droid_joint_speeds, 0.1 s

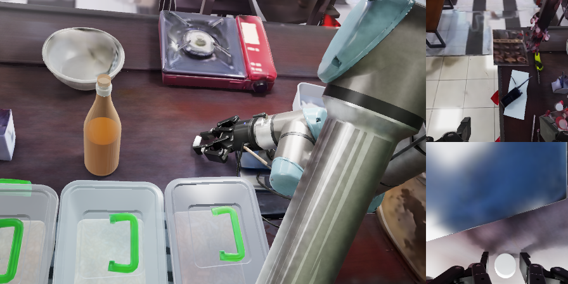R joints 64 -46 122 -168 -45 -86, 594 -263 17, 35 62 -71, -87 49 0, 44. L joints 108 -113 107 -111 -98 -163, 380 555 510, 46 0 -89, -1 -100 0, 88. Camera -1 -2 860, 56 -27 -79, -16 -96 22

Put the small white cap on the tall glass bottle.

[0.00, 0.01, -0.01, 0.01, 0.00, -0.01, 0.95, 0.00, 0.00, 0.00, 0.00, 0.00, 0.00, 0.00]
